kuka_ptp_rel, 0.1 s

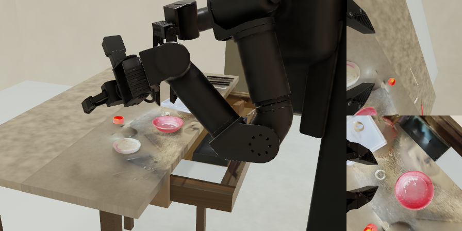R joints -79 -21 93 -93 15 5 83, 411 20 56, 0 0 -100, 37 93 0, 50. L joints 20 7 29 -154 -14 69 -57, 372 325 135, 78 -24 -57, -28 -96 2, 103. Camera -451 999 542, 60 -71 -38, -76 -65 1

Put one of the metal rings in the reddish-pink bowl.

R: PTP_REL {A1 0.01, A2 0.07, A3 0.01, A4 0.15, A5 0.00, A6 -0.03, A7 -0.02}
R: GRIP(50.0)
